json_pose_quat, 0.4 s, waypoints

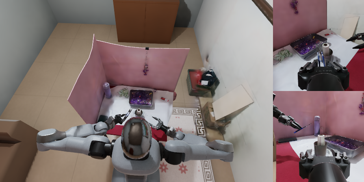R 346 -112 102, 58 80 -18, 81 -58 0, 67. L 356 111 149, 64 -57 -52, -69 -72 -6, 23. Camera -182 -7 1381, 55 3 -83, 6 -100 0
{"right": {"position": [0.346, -0.112, 0.102], "rotation": [0.292, -0.683, -0.350, -0.571], "gripper": 0.067}, "left": {"position": [0.356, 0.111, 0.149], "rotation": [0.160, 0.803, -0.338, 0.464], "gripper": 0.023}}

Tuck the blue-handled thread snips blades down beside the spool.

{"right": {"position": [0.347, -0.112, 0.102], "rotation": [0.291, -0.683, -0.350, -0.571], "gripper": 0.068}, "left": {"position": [0.369, 0.102, 0.167], "rotation": [0.124, 0.712, -0.469, 0.507], "gripper": 0.000}}
